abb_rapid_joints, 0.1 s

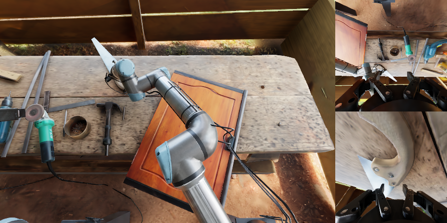R joints 120 -14 28 -146 -81 -10, 812 314 31, 48 46 -75, -69 72 0, 62. L joints 72 -127 112 -103 -83 -16, 371 419 423, 49 -2 -87, 0 100 -2, 88. Camera 178 -1 814, 44 0 -90, -1 -100 0
T_ROB_R: MoveAbsJ [120.3,-13.7,28.4,-145.6,-81.1,-10.1], vmax, fine, tool0;
T_ROB_R: g_MoveTo 61.6;
T_ROB_L: MoveAbsJ [72.4,-127.0,111.6,-103.1,-82.5,-15.6], vmax, fine, tool0;
T_ROB_L: g_MoveTo 87.6;

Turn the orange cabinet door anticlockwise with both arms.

T_ROB_R: MoveAbsJ [120.3,-15.4,28.2,-143.8,-81.2,-10.3], vmax, fine, tool0;
T_ROB_R: g_MoveTo 62.1;
